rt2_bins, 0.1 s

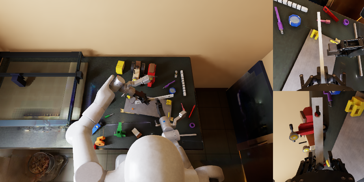R 453 -80 115, 91 20 -36, -35 -8 -93, 35. L 474 -22 107, -11 -74 -66, -91 -19 36, 8. Camera 36 52 1191, 42 0 -91, 0 -100 0

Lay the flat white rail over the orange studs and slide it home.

0 131 128 127 127 128 128 133 128 128 128 128 128 128 255
